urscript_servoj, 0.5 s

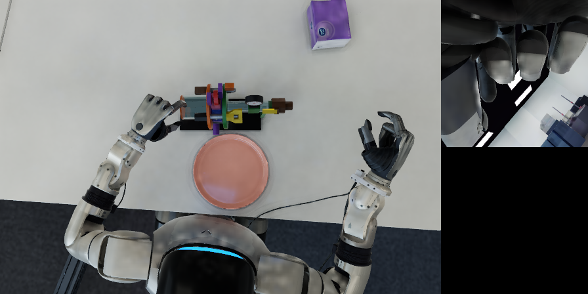R joints 17 -49 -21 -23 14 11 -16, 301 -279 267, 80 56 -19, -57 64 -52, 19, tips -11 -82 123, -12 -113 123, -1 -82 78, 13 -84 74, 29 -88 66. L joints 6 44 -13 -15 32 -6 0, 292 104 112, 25 -77 -59, 82 -16 55, 36, tips 19 65 135, 18 114 133, 20 80 83, 32 82 74, 44 86 63. Camera 132 -11 899, 12 2 -99, 13 -99 0
servoj([0.3000, -0.8611, -0.3674, -0.3980, 0.2422, 0.1855, -0.2773]) # right
rq_move(198) # right
set_thumb([-0.011, -0.082, 0.123]) # right
set_index([-0.012, -0.113, 0.123]) # right
set_middle([-0.001, -0.082, 0.078]) # right
set_ring([0.013, -0.084, 0.074]) # right
set_little([0.029, -0.088, 0.066]) # right
servoj([0.1118, 0.7632, -0.2240, -0.2621, 0.5638, -0.1031, 0.0018]) # left
rq_move(148) # left
set_thumb([0.019, 0.065, 0.135]) # left
set_index([0.018, 0.114, 0.133]) # left
set_middle([0.020, 0.080, 0.083]) # left
set_ring([0.032, 0.082, 0.074]) # left
set_little([0.044, 0.086, 0.063]) # left

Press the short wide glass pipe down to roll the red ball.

rq_move(187) # right
set_ring([0.013, -0.084, 0.073]) # right
servoj([0.1248, 0.7724, -0.2301, -0.1913, 0.5591, -0.1522, 0.0379]) # left
rq_move(138) # left
set_middle([0.020, 0.080, 0.082]) # left
